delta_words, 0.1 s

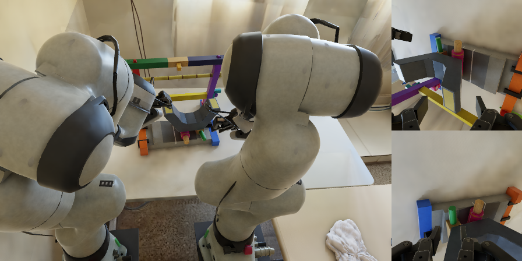R 137 782 721, -49 82 29, -86 -41 -31, 33. L -78 702 720, 41 77 48, -82 55 -18, 72. Camera 922, 5 74 67, 100 -7 0

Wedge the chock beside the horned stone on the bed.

R right 1 away 4 tipaway 0 close 1 L right 2 up 1 away 4 tipaway 0 open 1
